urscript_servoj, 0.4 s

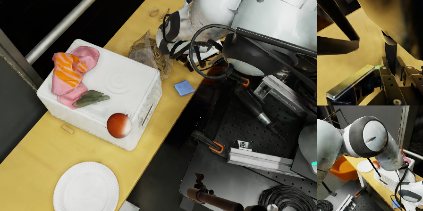R joints 14 61 -29 -108 63 152 -30, 519 -189 15, -1 0 -100, 51 86 0, 17. Camera 333 414 945, 19 -36 -91, -88 -47 0
servoj([0.2484, 1.0731, -0.5019, -1.8896, 1.1076, 2.6560, -0.5311])
rq_move(204)

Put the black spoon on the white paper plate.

servoj([0.2415, 1.0658, -0.5007, -1.8918, 1.1077, 2.6581, -0.5346])
rq_move(255)
